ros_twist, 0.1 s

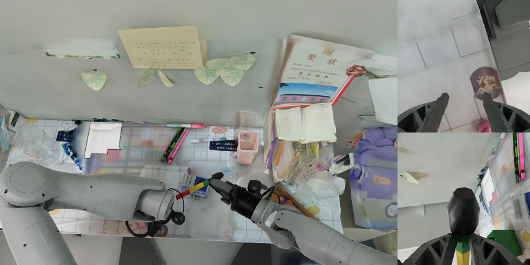R 365 -45 190, 52 84 -16, -16 -9 -98, 14. L 270 100 63, -1 0 -100, -94 33 0, 40. Camera 66 -32 1227, 41 2 -91, 4 -100 -1

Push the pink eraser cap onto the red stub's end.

right_twist: {linear: {x: 0.000, y: 0.000, z: 0.000}, angular: {x: 0.00, y: 0.00, z: 0.00}}
right_gripper: {position: 0.000}
left_twist: {linear: {x: 0.003, y: 0.007, z: 0.001}, angular: {x: 0.00, y: 0.00, z: 0.00}}
left_gripper: {position: 0.040}
